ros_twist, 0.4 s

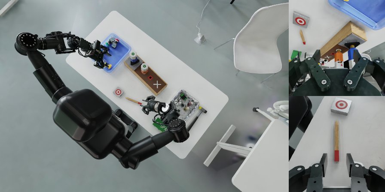R 267 -88 79, -20 61 -76, 95 31 0, 37. L 324 260 207, 30 -50 -81, 86 51 0, 78. Camera 143 -203 1316, 14 11 -98, 65 -76 0

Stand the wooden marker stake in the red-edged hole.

right_twist: {linear: {x: -0.006, y: 0.019, z: -0.054}, angular: {x: 0.00, y: 0.00, z: 0.00}}
right_gripper: {position: 0.038}
left_twist: {linear: {x: 0.000, y: 0.000, z: 0.000}, angular: {x: 0.00, y: 0.00, z: 0.00}}
left_gripper: {position: 0.079}
